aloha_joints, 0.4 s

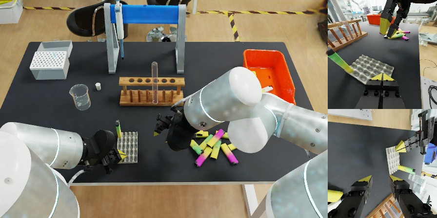R joints -66 72 -34 115 -113 44 -27, 600 9 66, 22 49 -84, 19 83 53, 42. L joints 80 76 68 117 61 96 -11, 550 138 20, 31 -64 -71, -90 -43 -1, 0. Camera 66 24 859, 63 -2 -78, -2 -100 1
[1.393, 1.326, 1.189, 2.038, 1.059, 1.674, -0.195, 0.00, -1.159, 1.252, -0.598, 2.003, -1.969, 0.768, -0.468, 0.49]

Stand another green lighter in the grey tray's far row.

[1.393, 1.326, 1.189, 2.038, 1.059, 1.674, -0.195, 0.00, -1.188, 1.323, -0.599, 2.051, -2.062, 0.783, -0.050, 0.49]
